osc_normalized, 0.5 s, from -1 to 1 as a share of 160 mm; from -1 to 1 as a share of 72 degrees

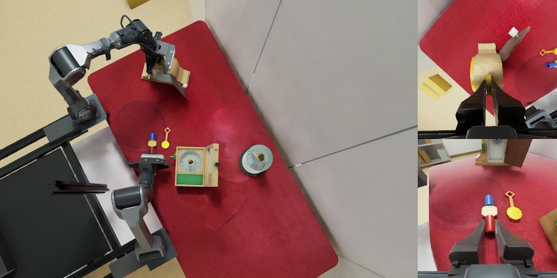R 149 41 19, 42 71 -56, 87 -50 0, 17. L 357 321 171, 13 -10 -99, -64 -77 -1, 9. Camera 283 -223 1397, 8 14 -99, 88 -48 0

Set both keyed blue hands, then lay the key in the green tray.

[0.078, 0.248, 0.301, 0.152, 0.115, -0.036, 1.00, 0.000, 0.000, 0.000, 0.000, 0.000, 0.000, 1.00]
